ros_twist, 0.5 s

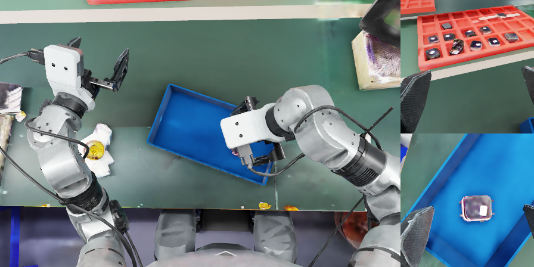R 228 -34 76, -17 49 -86, 96 29 -3, 82. L 372 209 169, 92 -27 -30, -28 -96 2, 82. Camera 148 7 700, 14 6 -99, 1 -100 -6

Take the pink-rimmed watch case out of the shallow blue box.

right_twist: {linear: {x: -0.001, y: -0.005, z: -0.008}, angular: {x: -0.08, y: -0.02, z: 0.08}}
right_gripper: {position: 0.082}
left_twist: {linear: {x: 0.000, y: 0.000, z: 0.000}, angular: {x: 0.00, y: 0.00, z: 0.00}}
left_gripper: {position: 0.082}
